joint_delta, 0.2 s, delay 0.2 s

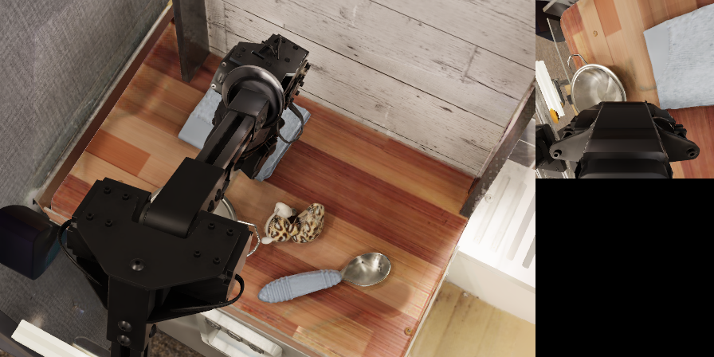R joints 9 25 9 15 78 -69, 300 69 61, -39 15 -91, 86 -30 -42, 40. Camera 26 -118 864, 33 18 -93, 47 -88 0

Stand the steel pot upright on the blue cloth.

R515517570508414494460
